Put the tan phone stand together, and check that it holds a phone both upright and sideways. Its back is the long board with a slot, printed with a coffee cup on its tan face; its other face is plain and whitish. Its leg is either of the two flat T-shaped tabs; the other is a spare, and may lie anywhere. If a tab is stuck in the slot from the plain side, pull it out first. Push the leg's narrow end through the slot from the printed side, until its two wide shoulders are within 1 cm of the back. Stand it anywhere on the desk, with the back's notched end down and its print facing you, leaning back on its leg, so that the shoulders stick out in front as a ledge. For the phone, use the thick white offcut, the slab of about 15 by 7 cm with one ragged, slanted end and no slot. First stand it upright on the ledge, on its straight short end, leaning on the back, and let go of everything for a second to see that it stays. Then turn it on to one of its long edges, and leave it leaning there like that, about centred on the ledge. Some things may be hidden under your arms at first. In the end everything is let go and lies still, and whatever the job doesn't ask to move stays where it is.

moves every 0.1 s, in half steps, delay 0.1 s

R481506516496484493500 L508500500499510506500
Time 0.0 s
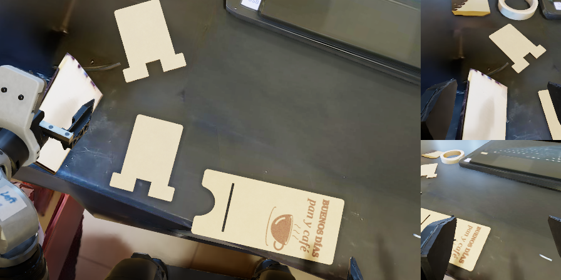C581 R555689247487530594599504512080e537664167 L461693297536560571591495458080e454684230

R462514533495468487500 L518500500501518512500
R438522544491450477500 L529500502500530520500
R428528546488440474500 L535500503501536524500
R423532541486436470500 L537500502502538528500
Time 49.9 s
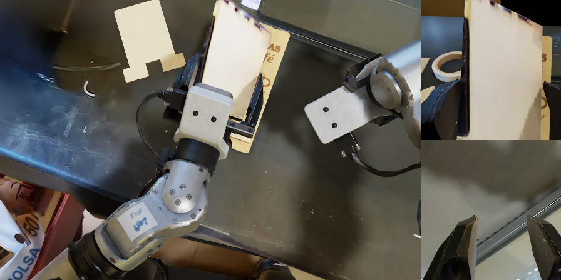C581 R553701294495599511452488587042e563643246 L512689303533524591594498466072e461684233

L507496496
L506496499
L504496499
hold
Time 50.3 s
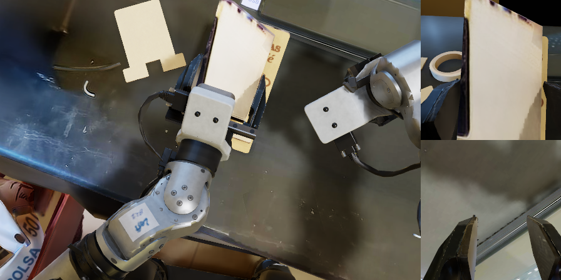C581 R553701294495599511452488587042e563643246 L513688302534524591594498466072e461684233

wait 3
L504512497
L507520494502502500490
L505522497
L504522497
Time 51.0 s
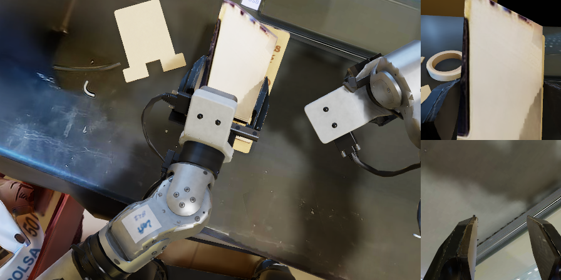C581 R553701294495599511452488587042e563643246 L514690302535524591594497465072e461685233

L502520498
L503520495500502500490
L503520495
L501516496
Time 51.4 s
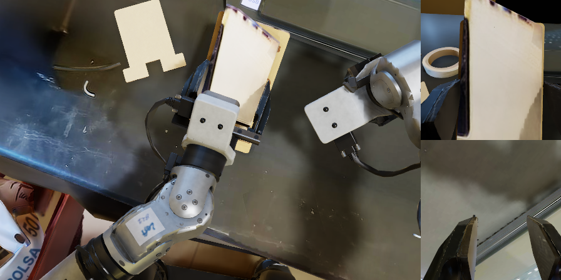C581 R553701294495599511452488587042e563643246 L515693301536523591593497464072e461685232

L500516498
L500516498
L500514498
L499510496
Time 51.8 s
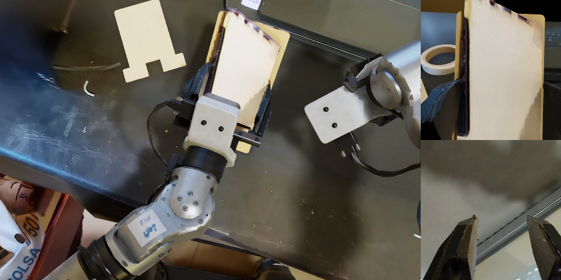C581 R553701294495599511452488587042e563643246 L515695301536523591593497464072e461685231

L500506498500500500514
L500504498500500500509
L498506498500500500507
L498506498
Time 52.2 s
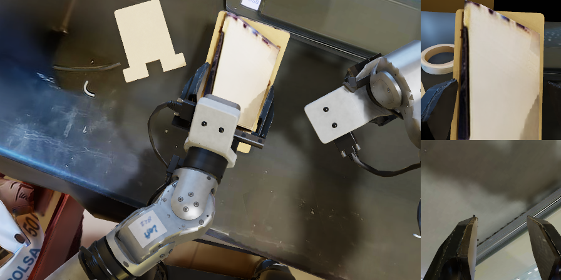C581 R553701294495599511452488587042e563643246 L515695301536523591593496464079e461685231

L498504498
hold
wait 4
L496494491
L492486483
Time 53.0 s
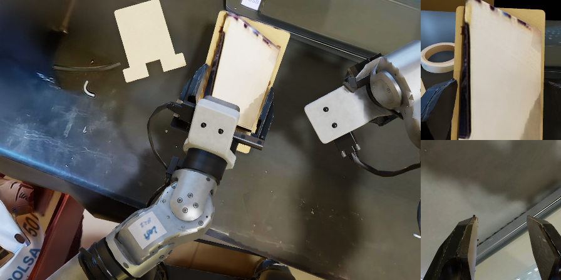C581 R553701294495599511452488587042e563643246 L515696300536523590593496464079e461685230

L490488470495500503500
L490498463491500506500
L490514461485500507500
L491522465485500505500
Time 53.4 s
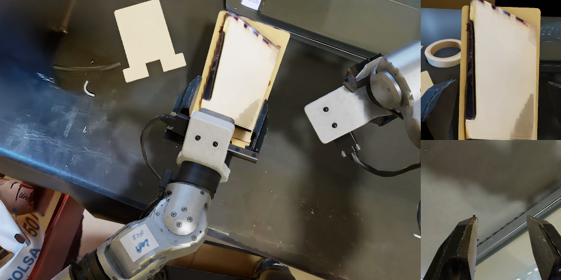C581 R553701294495599511452488587042e563643246 L512695295534528590594498465079e459686227

L492524471487498505500
L495520477489498504500
L498518482491500504500
L499514484490500502500
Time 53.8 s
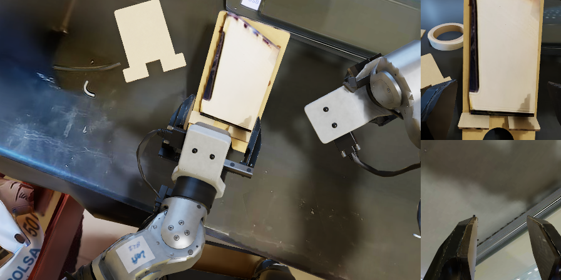C581 R553701294495599511452488587042e563643246 L511699291532535588594499466079e458686225

L499514484492500502500
L499514484492500502500
L499514484492500502500
L499512486492500502500
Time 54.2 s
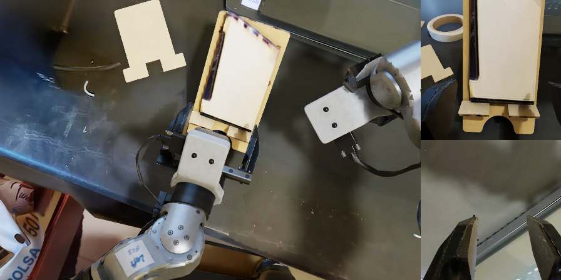C581 R553701294495599511452488587042e563643246 L510701289531538587594499467079e458686224

L502506489
L503504493
L503502493
L503502495
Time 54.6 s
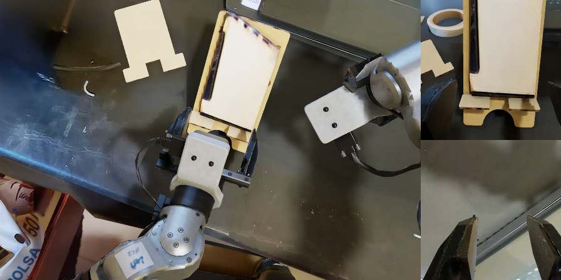C581 R553701294495599511452488587042e563643246 L510701288531540586594499467079e458686223

L503502495
L501502496
hold
hold
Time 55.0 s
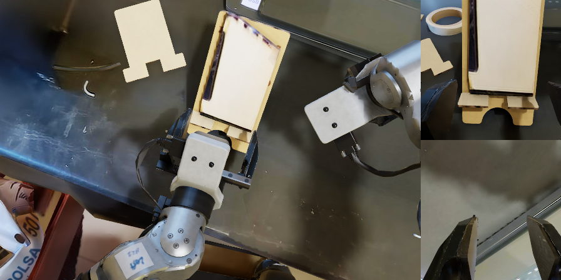C581 R553701294495599511452488587042e563643246 L510701288531540586594498467079e457686223

hold
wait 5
L499510506497508495500
L499516513493516487500
L500518520493514487500
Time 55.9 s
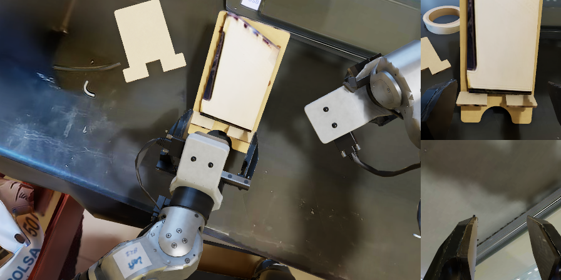C581 R553701294495599511452488587042e563643246 L510703288536542584593496462079e457686223

L503514522496506491500
L504512520499502494500
L505510515
L509506512
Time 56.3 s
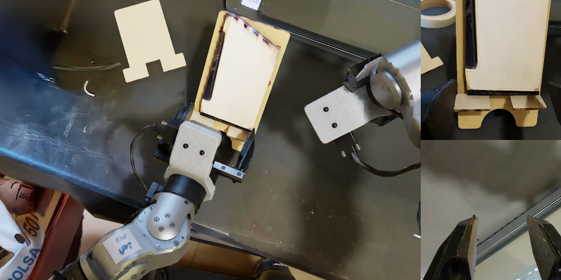C581 R553701294495599511452488587042e563643246 L510706290540542581591491459079e456685225

L510502510502496502500
L510500508503492505500
L506500507504488511500
L500502508505486513500
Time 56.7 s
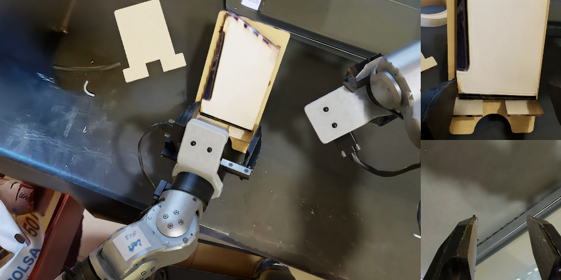C581 R553701294495599511452488587042e563643246 L513707291537543583592492463079e458686225

L499502506504492509500
L499500506503496505500
L499498504503498504460
L499498504503500504460
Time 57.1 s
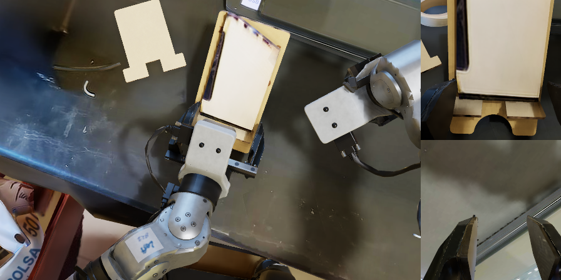C581 R553701294495599511452488587042e563643246 L512707291532543584594496466076e460686225

L501496504502500502460
L501496504502500502460
L501496504502500500460
L501498504
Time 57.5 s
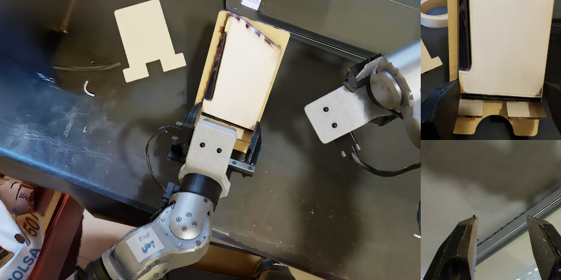C581 R553701294495599511452488587042e563643246 L512707292532543584594497466072e460686226

hold
hold
hold
hold
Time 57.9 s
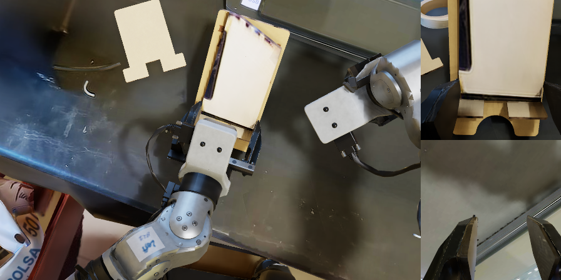C581 R553701294495599511452488587042e563643246 L512707292532543585594497466072e460686226

L498490498500500502490
L497482496501502504490
L490474502501512516490
L481476508503522526490
L474480514506532540490
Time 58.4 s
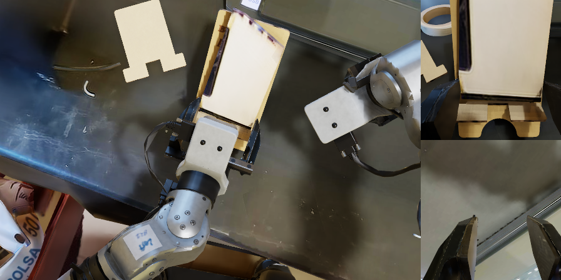C581 R553701294495599511452488587042e563643246 L510703293532543584592507461072e457685229

L475486516507540545490
L475490516510544547490
L474494512510546547490
L475496509510546547490
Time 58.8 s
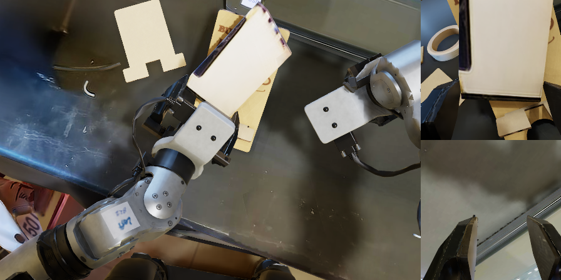C581 R553701294495599511452488587042e563643246 L506701296541548577573534440072e449679239

L476496511512546547490
L478496511514546546490
L478498511516546546490
L482496510517546543490
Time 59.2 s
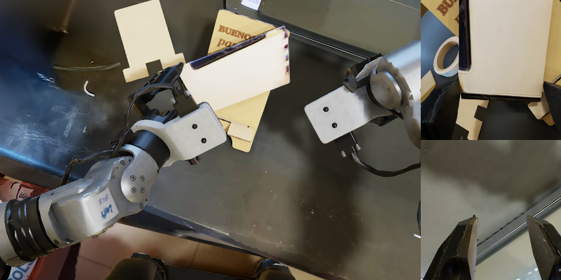C581 R553701294495599511452488587042e563643246 L502700298548556568539556427072e441668248

L482496510517546543490
L482500510518544545490
L484500510518544545490
L485502507517538541490
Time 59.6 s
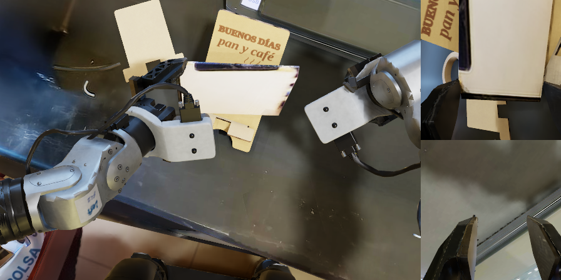C581 R553701294495599511452488587042e563643246 L500701298551562560505567426072e437660252

L486502509516534538490
L488498511511518522490
L487494515508506511490e495498497
L489492517504496501490e497504495
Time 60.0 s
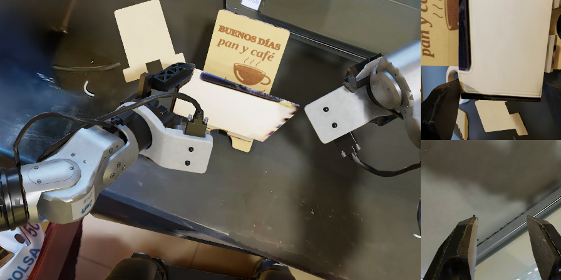C581 R553701294495599511452488587042e563643246 L499702297551568553477570432072e437655255

L490488519504494501490
L490490519504494499490
L490488519504494499490
L491490516504496499490
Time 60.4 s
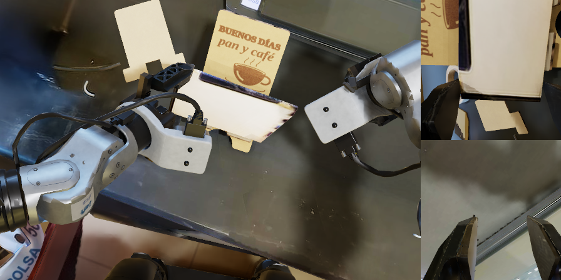C581 R553701294495599511452488587042e563643246 L498702298550568554477570433072e436655254

L496492509
L497496505
L498496502
L500498502
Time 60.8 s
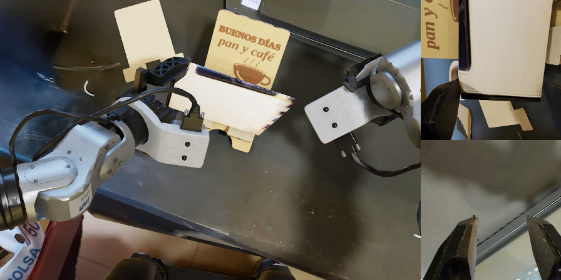C581 R553701294495599511452488587042e563643246 L498701299549567555478571433072e436655254

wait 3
L504486499502502498490
L504470499504504497490
L506482499504504497490
L508502500
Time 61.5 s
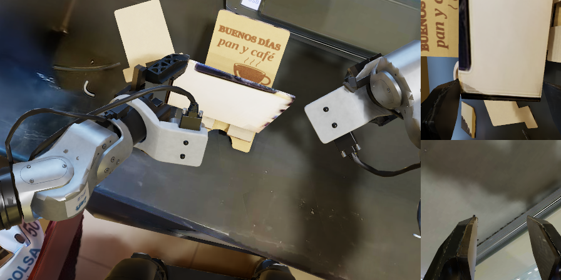C581 R553701294495599511452488587042e563643246 L498698299551566556478572435072e436654254

L506512501
L500516502
L498518500
L500520500
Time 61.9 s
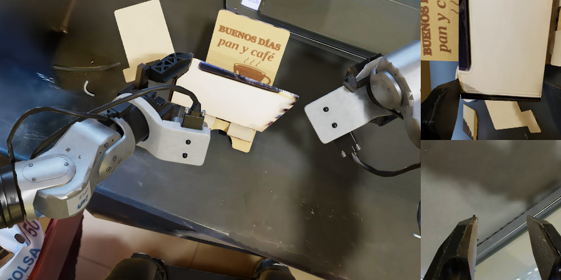C581 R553701294495599511452488587042e563643246 L499700300551565556478573435072e436655254

L500518500
L500518500
L498518498
L497512496
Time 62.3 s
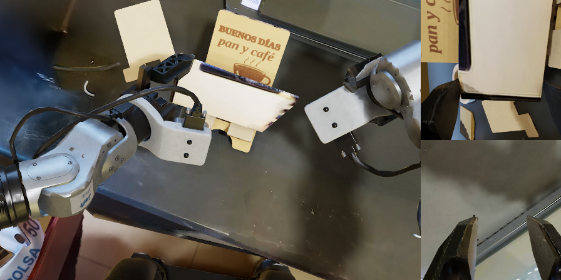C581 R553701294495599511452488587042e563643246 L499702300551565556478573435072e437656254

L499508496
L501504496500502500514
L499504496498502500509
L499504496498502500507
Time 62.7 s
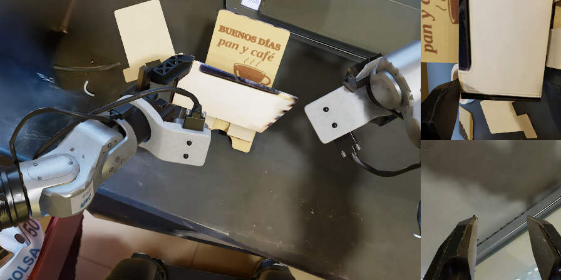C581 R553701294495599511452488587042e563643246 L499702300552565555478573435078e437656254

L496506499
L498506498
L498504498
hold
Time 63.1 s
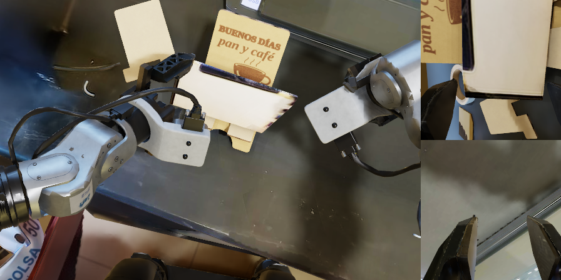C581 R553701294495599511452488587042e563643246 L499703300552565555477573435079e437656254

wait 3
L494494493
L491486488
L482472481
L474462481
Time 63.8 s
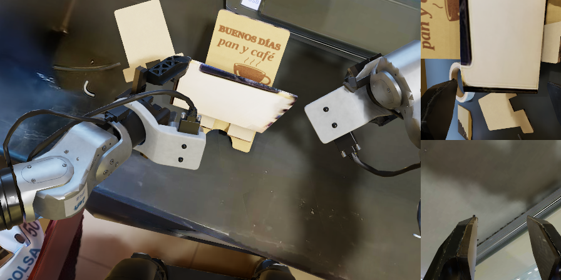C581 R553701294495599511452488587042e563643246 L497701298551566555477572435079e434654252

L456450485
L450442484
L454442485
L466448485499504494500
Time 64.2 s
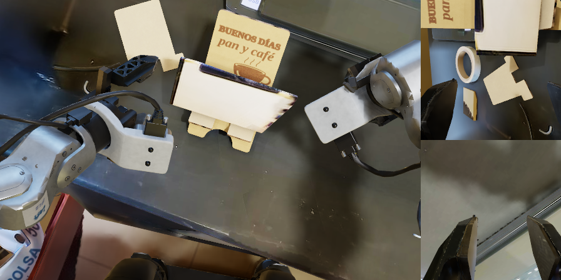C581 R553701294495599511452488587042e563643246 L486692296550566556477572435079e427646248

L486470491
L497486496
L507496496
L504498499
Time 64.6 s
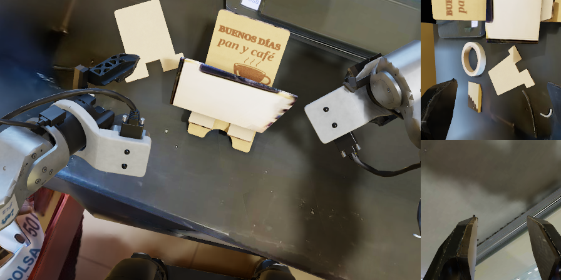C581 R553701294495599511452488587042e563643246 L484689295551566555477572435079e424642244

hold
hold
hold
hold
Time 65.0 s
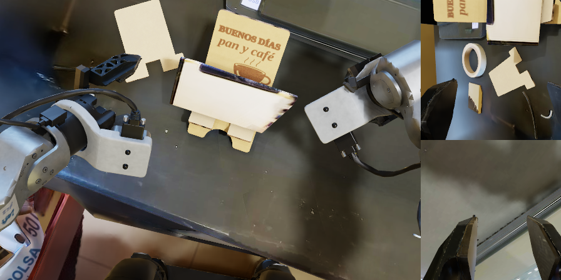C581 R553701294495599511452488587042e563643246 L484688295552565555478572435079e424642244

hold
hold
hold
hold
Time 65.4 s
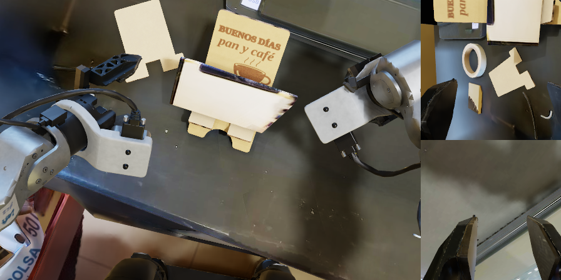C581 R553701294495599511452488587042e563643246 L484688295552565555478572435079e424642244

hold
hold
hold
hold
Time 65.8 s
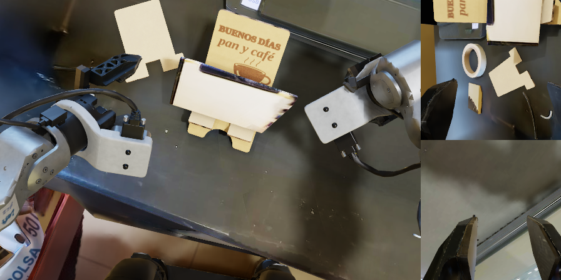C581 R553701294495599511452488587042e563643246 L484688295552565555478572435079e425642244

hold
hold
hold
hold
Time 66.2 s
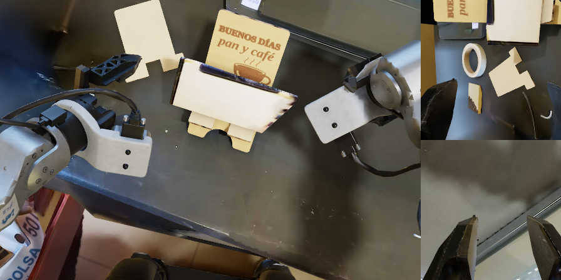C581 R553701294495599511452488587042e563643246 L484688295552565555478572435079e425642244

done
